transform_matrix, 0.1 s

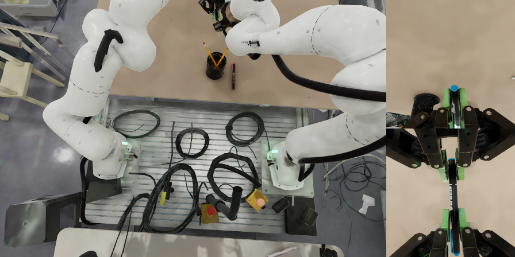R 508 -73 111, 32 19 -93, 50 -87 -1, 9. L 565 -40 110, -33 -19 -93, 50 -87 0, 9. Camera -161 21 983, 24 1 -97, 5 -100 0
right matrix: 0.803 0.501 0.323 0.508 0.461 -0.866 0.194 -0.073 0.376 -0.007 -0.926 0.111; gripper: 0.009
left matrix: 0.803 0.499 -0.325 0.565 0.462 -0.867 -0.189 -0.040 -0.376 0.002 -0.927 0.110; gripper: 0.009

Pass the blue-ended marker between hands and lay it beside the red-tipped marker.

right matrix: 0.804 0.500 0.322 0.508 0.462 -0.866 0.193 -0.073 0.375 -0.006 -0.927 0.111; gripper: 0.000
left matrix: 0.803 0.500 -0.325 0.565 0.462 -0.866 -0.191 -0.040 -0.377 0.003 -0.926 0.110; gripper: 0.032
